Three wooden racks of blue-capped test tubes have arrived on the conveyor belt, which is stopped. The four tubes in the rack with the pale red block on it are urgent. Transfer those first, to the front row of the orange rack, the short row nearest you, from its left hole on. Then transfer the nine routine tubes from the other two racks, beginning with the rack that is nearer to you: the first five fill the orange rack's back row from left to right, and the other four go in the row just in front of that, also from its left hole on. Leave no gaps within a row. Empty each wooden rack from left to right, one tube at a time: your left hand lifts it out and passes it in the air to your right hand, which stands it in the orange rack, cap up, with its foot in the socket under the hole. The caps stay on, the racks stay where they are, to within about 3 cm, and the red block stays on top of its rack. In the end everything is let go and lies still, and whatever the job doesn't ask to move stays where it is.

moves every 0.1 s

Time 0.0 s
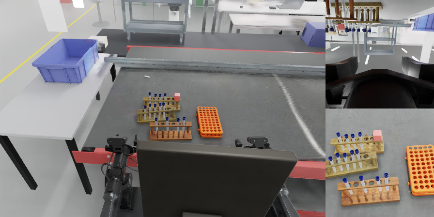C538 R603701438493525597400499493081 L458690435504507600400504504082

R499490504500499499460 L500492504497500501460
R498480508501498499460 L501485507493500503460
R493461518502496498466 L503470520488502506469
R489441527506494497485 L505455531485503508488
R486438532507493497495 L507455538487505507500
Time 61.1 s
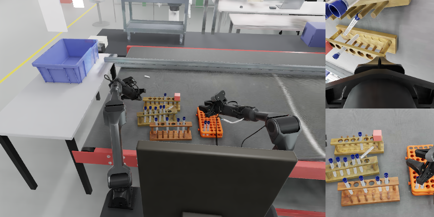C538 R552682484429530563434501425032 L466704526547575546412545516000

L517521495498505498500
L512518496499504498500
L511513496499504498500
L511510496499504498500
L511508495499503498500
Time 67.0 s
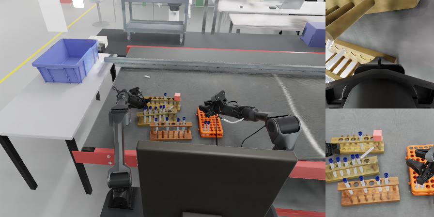C538 R552682484429530563434501425032 L473726534551574544414548519000

L498506500
L498506500
L498506500
L499505500
L500500500
hold
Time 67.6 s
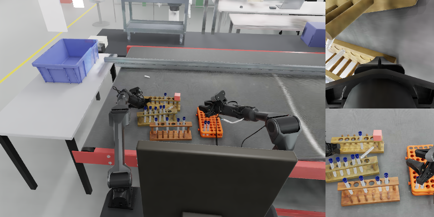C538 R552682484429530563434501425032 L473726534551574544414547519000

hold
hold
hold
L499499499
L498497499
L497495500
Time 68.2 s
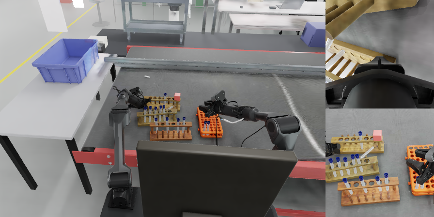C538 R552682484429530563434501425032 L473726534550575544414547519000

L497494501
L497494503
L497494505
L497494506502500499500
L497494506
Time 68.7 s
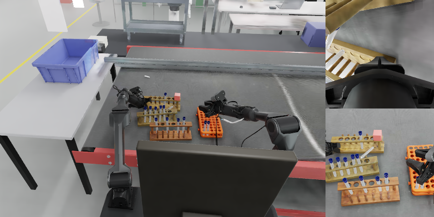C538 R552682484429530563434501425032 L473726535551575543414547519000

L498494506
L498494507
L498494505
L497494503
L497494501
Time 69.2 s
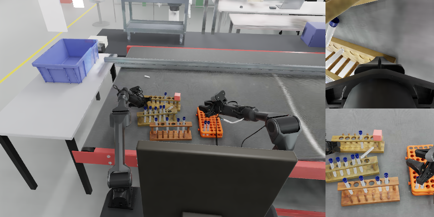C538 R552682484429530563434501425032 L473726537551574543414547520000

L497494501
L497494501
L497494502
L498495501
L499495501
L499495501
L499495501
L499496501
L499496501
L499496501
L500496501
L502497501
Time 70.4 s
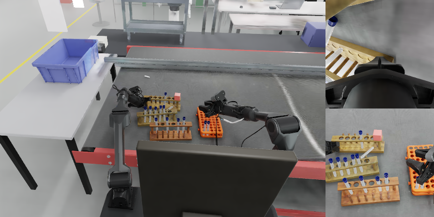C538 R552682484429530563434501425032 L472726537551574543414547519000

L502497500
L502497500
L501497501
L501497501
L501497500
L501498500
L501498500
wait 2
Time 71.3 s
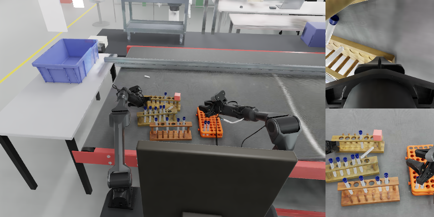C538 R552682484429530563434501425032 L472725537551574544414547519000

hold
L500500494
L499498488
L504496486
L509495487501500499500
L517496491501502496522
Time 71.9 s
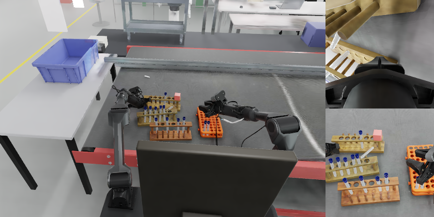C538 R552682484429530563434501425032 L474723532552574543415548520004

L524497494500504494522
L528499495499506493514
L529501495498506493500
L530503494498507494500
L530505494497507495500
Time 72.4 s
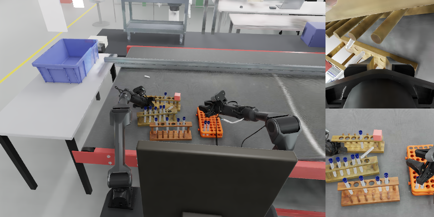C538 R552682484429530563434501425032 L483721531559569542420555524021

L529506494497507496500
L528507494497507497500
L527507494498507497500
L525507494498507498500
L523507494498508499500
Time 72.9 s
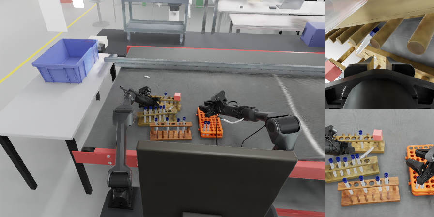C538 R552682484429530563434501425032 L491721531564567538423556530021

L521507494499509499500
L516507494499507499500
L514508494499507500500
L514507495498506500500
L515506495498506500500
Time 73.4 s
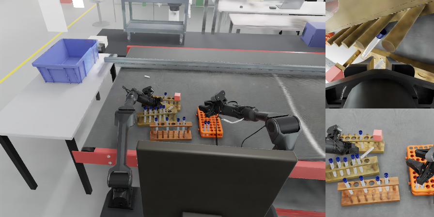C538 R552682484429530563434501425032 L496721530566566534425556536022

L515507494498507500500
L514508493498507500500
L513508493498506500500
L511508494498505500500
L508507495498504500500
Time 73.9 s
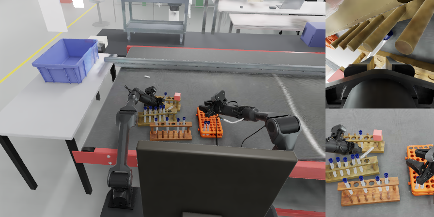C538 R552682484429530563434501425032 L500721530568566531427556540022

L506507495498503501500
L504507495498503501500
L504507495498503500500
L505506495498503500500
L504505496
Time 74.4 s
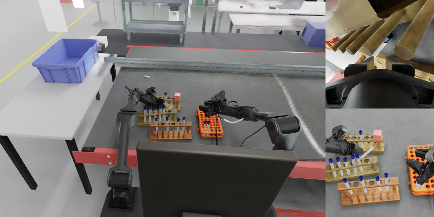C538 R552682484429530563434501425032 L500723529568567529428556541022

L503503498
L502501499
hold
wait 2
L501502500501501501500
L503504500503504503500
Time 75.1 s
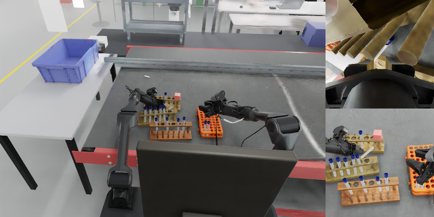C538 R552682484429530563434501425032 L501723529568567528428556542022

L505505501505506505500
L507506500506507506500
L506504500505506505500
L505504500505506504500
L505505501506507505500
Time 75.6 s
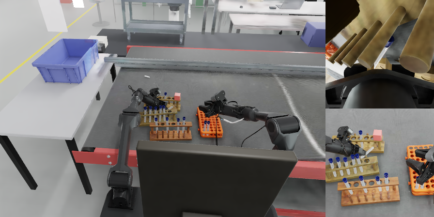C538 R552682484429530563434501425032 L504725529567570526429548552022

L504505501506507505500
L505505501506506505500
L504504501505505504500
L504503502505505504500
L503503502505504504500
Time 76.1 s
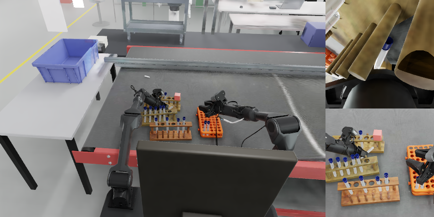C538 R552682484429530563434501425032 L506728528565572525432541561022

L503503502504504504500
L502502502503503503500
L500501501
hold
hold
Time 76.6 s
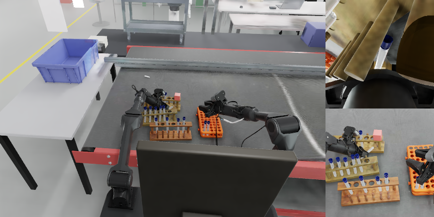C538 R552682484429530563434501425032 L506728529564573525433537564022

hold
hold
hold
L499501501500499500485
L499501501500499500485
L499500501501499500494
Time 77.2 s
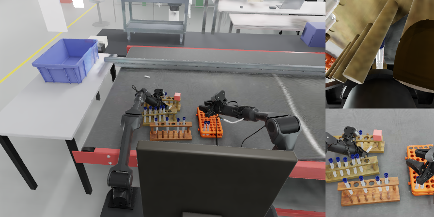C538 R552682484429530563434501425032 L506728528564573524433537564011

hold
hold
hold
hold
hold
hold
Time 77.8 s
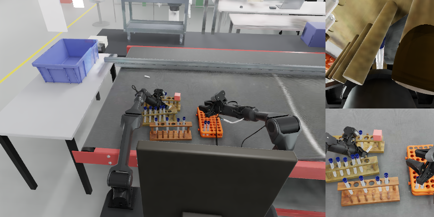C538 R552682484429530563434501425032 L506728529563573525432536564011

hold
hold
hold
L499497500499498500490
L498494500498495501490
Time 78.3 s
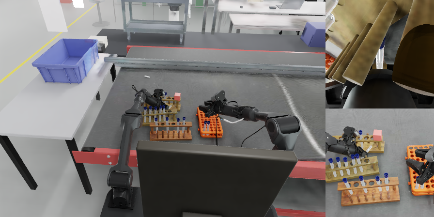C538 R552682484429530563434501425032 L506728529563573526432536564011

L496492500498493501490
L496490500497491501490
L497490501498493501490
L498488500498493501490
L499487500499493502490
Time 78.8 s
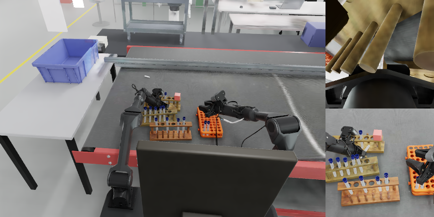C538 R552682484429530563434501425032 L504727528559575529426537556011

L499488500499494502490
L499488500499493501490
L497488501499492501490
L497489502499493501490
L497488503500493503490
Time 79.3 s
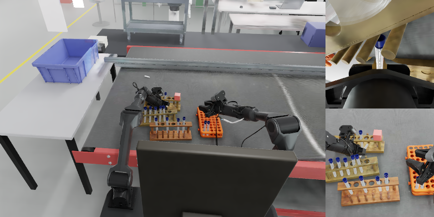C538 R552682484429530563434501425032 L503724528555577532421537548011

L497487502500493504490
L498489502501495503490
L499490502503498506490
L500491502504501509490
L501492501505504512490
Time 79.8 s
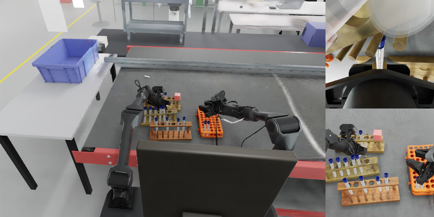C538 R552682484429530563434501425032 L503722527549581533417531547011

L503491502506505513490
L502491501506506514490
L502493501506506514490
L501494501506506514490
L501495501506506514490
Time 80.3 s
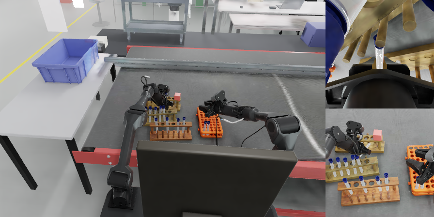C538 R552682484429530563434501425032 L505720527538586534419514557011

L500495502506506514490
L500496502506506515490
L499496503506507515490
L499497503506507515490
L498496503507508514490
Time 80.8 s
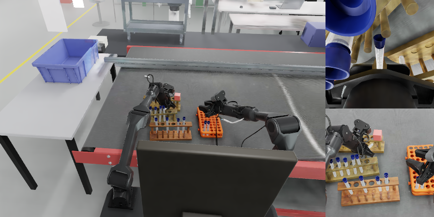C538 R552682484429530563434501425032 L507719526528589535425498566011

L498495503507508514490
L498494503507509513490
L497492502507509512490
L497491502507509511490
L497490502507509511490
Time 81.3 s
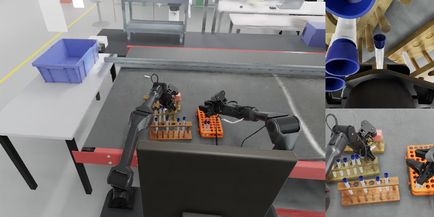C538 R552682484429530563434501425032 L509719524522591536436486576011

L497488502507509511490
L497487502507509512490
L497487502508509512490
L497486502508509511490
L497485502508510511490
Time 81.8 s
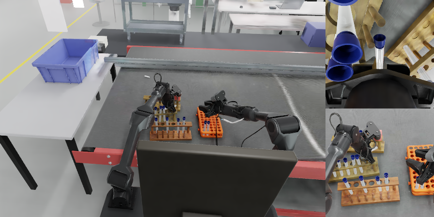C538 R552682484429530563434501425032 L510717523518591537450476583011

L498486503508510511490
L497485503508508509490
L496485503508507508490
L495486505507504506490
L495485507507502504490
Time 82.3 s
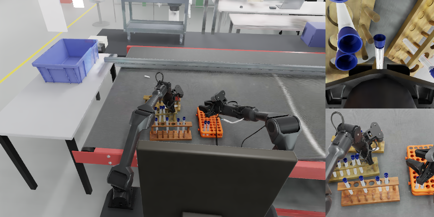C538 R552682484429530563434501425032 L511715521517591538462471588011

L494484508507501502490
L493484508507500502490
L493483509507500501490
L493484509506500500490
L493485509506500500490
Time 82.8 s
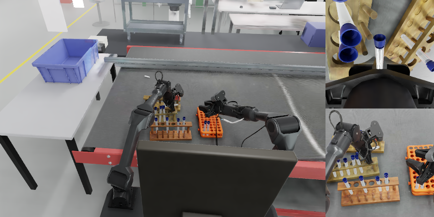C538 R552682484429530563434501425032 L511711520519590539465469588011

L492484508506500500490
L492484508506500500490
L491484509507499500490
L492484509507499500490
L492484509507500499490
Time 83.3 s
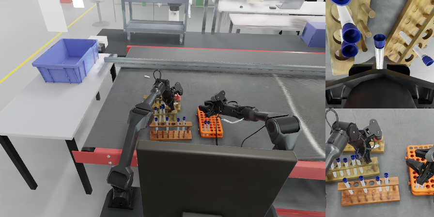C538 R552682484429530563434501425032 L511708520522589540466468589011

L492485510506500499490
L492484509506500500490
L493484509506500500490
L493484509506499500490
L492484508506499499490
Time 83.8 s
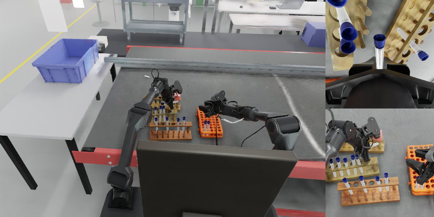C538 R552682484429530563434501425032 L511705520525588541468467589011

L492483508506499499490
L493484509506500499490
L493484509506500499490
L493485509506500499490
L493485509506499500490
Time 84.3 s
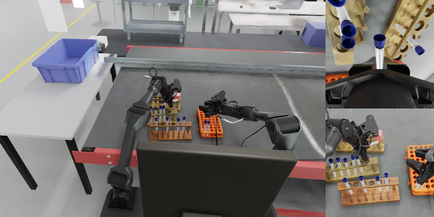C538 R552682484429530563434501425032 L511702519529586542470467589011

L493485508506499500490
L493485508506499499490
L493485508506499499490
L494488509505499500490
L494491510505498500490
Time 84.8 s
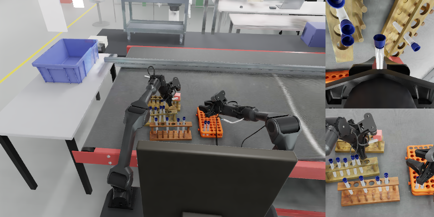C538 R552682484429530563434501425032 L510699519531585543471466589011

L493492510505498500490
L494493510505497501490
L494493510505497501490
L494494508504497501490
L495495506503498500490
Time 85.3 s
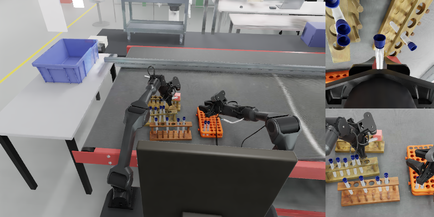C538 R552682484429530563434501425032 L510698521530584545470463588011

L497496504
L498497502
hold
hold
hold
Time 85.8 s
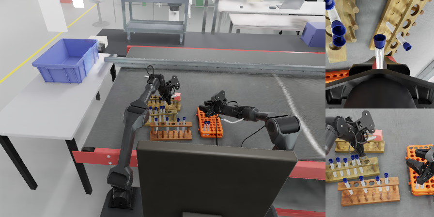C538 R552682484429530563434501425032 L508697522530583547469462587011

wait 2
R500499501503499499500 L502494497498498498490
R500499502506498497500 L503486495498496495490
R500497503512497493500 L507475489495494490490
R500495504515496491500 L510468484493492486490
R500494505518495490500 L513469481491491484490
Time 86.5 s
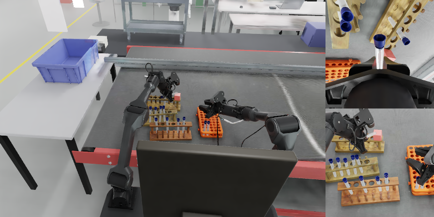C538 R552681485429528564437516424032 L510690519534582547458469585011

R500494505519494489500 L515474480489490483490
R500493506519493489500 L517483480487490483490
R500491506520493489500 L519489479485491483490
R499490506520493489500 L520493479485491483490
R499490505520494489500 L522494479485492483490
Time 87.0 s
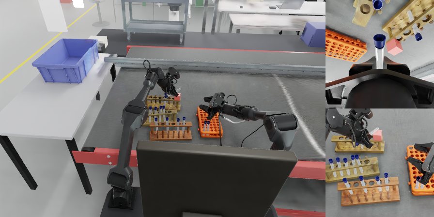C538 R553680488428525564451547427032 L515683513544580541440493579011

R500490505520494489500 L522495478484492483490
R500490505520494490500 L523498478484492483490
R500489506520493490500 L524499477483493483490
R500489505520493490500 L525498478484493483490
R500489505520493490500 L525496479485492483490
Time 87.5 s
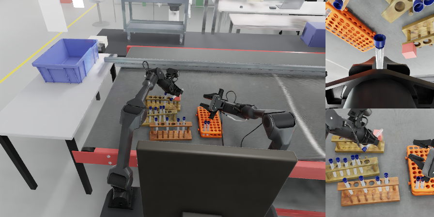C538 R553678491426520564466572439032 L521681506555576534430521568011

R499490504520493489500 L525496480485492482490
R499490504520493489500 L525496480485492482490
R499490503520493489500 L525496480485492482490
R499490503520493489500 L526496480484492482490
R499490503520493489500 L526495480484492482490
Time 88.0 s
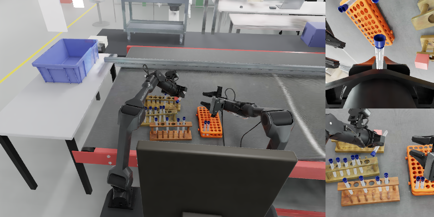C538 R553676493423517562486590458032 L527679500565569531427547550011

R499490503520493489500 L526496480484492481490
R499490503519493490500 L524496480485493482490
R499491501514495493500 L520498485489496487490
R500491501512496494500 L518498486490497488490
R500491501511496495500 L517499487491498489490
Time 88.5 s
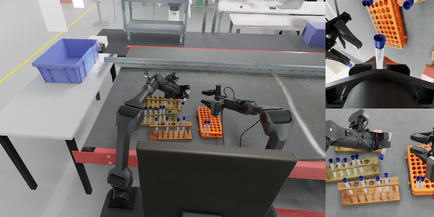C538 R553674495421515559502597477032 L533677495573561530432564534011

R500492501511496495500 L517500487490498489490
R500492500510496496500 L517500488491498491490
R500492501512496495500 L516500488491499491490
R500491502514495494500 L516500488491499491490
R500491502512496495500 L514501489493500492490
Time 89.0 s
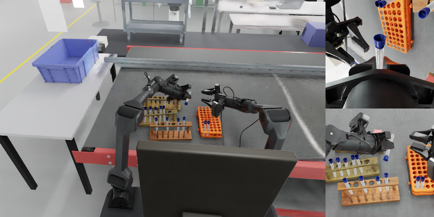C538 R552673496419514557512599493032 L535675492576557531436573525011

R501492501510497496500 L512502491494501494490
R501492500509497496500 L511502493496502496490
R501492500507498498500 L510503493496503497490
R501493499504499500500 L510503493496503497490
R501494499 L510503493496503497490
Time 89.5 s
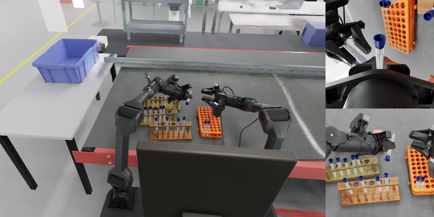C538 R552672497418514555518598502032 L537675492578555531438575523011

R501494499 L508504494497503498490
R501494499 L505505495497503499490
R501494499 L503506496498503500490
R501495499 L502506498
R500495500 L501503499
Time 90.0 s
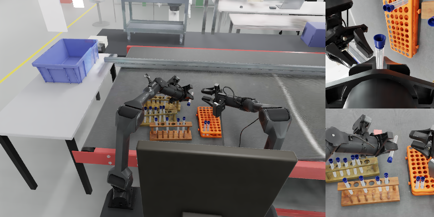C538 R552672497417513555518598503032 L538676491579554528440577522011

R500496500
R500497500
R500497500
R500498499
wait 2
R491500500
